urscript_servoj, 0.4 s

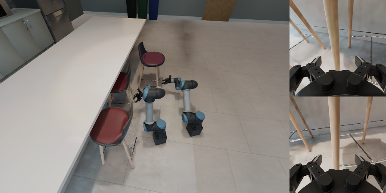R joints -192 -35 79 -172 -26 -44, 836 -67 272, 46 82 -35, 85 -51 -9, 84. L joints -192 -71 105 -82 -40 -127, 491 473 322, -26 84 -48, 96 19 -20, 85. Camera -834 661 1746, 68 -17 -71, -25 -97 0
servoj([-3.3520, -0.6048, 1.3731, -2.9990, -0.4621, -0.7617]) # right
rq_move(2) # right
servoj([-3.3592, -1.2379, 1.8333, -1.4375, -0.7042, -2.2095]) # left
rq_move(1) # left

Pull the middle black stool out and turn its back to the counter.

servoj([-3.3520, -0.6048, 1.3738, -2.9990, -0.4598, -0.7621]) # right
rq_move(1) # right
servoj([-3.3278, -1.0451, 1.6129, -1.0390, -0.7314, -2.6041]) # left
rq_move(0) # left
